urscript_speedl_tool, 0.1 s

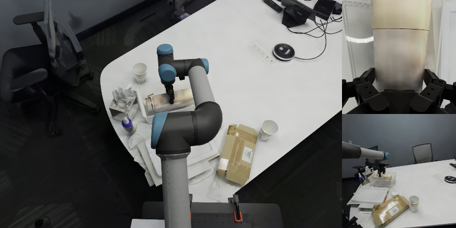R -1 1190 712, 8 94 -34, 22 -35 -91, 83. Camera 1310, 0 89 46, 100 0 0

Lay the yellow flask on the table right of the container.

speedl(in_tool([0.002, 0.018, -0.059, 0.12, -0.01, 0.04]), a=5)
rq_move(124)
